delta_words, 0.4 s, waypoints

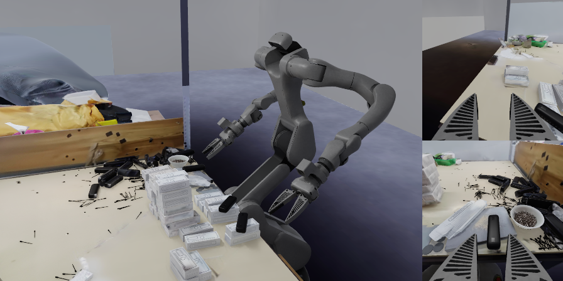R -20 815 2017, -74 62 -25, -32 0 95, 62. L 240 728 1234, -69 50 -52, -60 0 80, 69. Camera 921, 0 34 94, 100 0 0

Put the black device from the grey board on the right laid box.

R left 33 down 62 near 7 tipaway 0 open 1 L right 0 tipaway 0 open 1
